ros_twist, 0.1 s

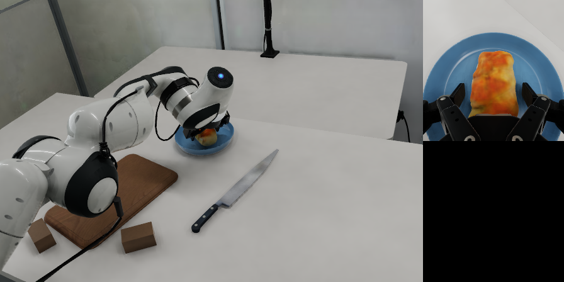R 867 48 23, 32 48 -82, 83 -55 0, 87. Camera -18 -619 738, 67 49 -56, 51 -85 -12

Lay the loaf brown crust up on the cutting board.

twist: {linear: {x: 0.000, y: 0.000, z: 0.000}, angular: {x: 0.00, y: 0.00, z: 0.00}}
gripper: {position: 0.087}
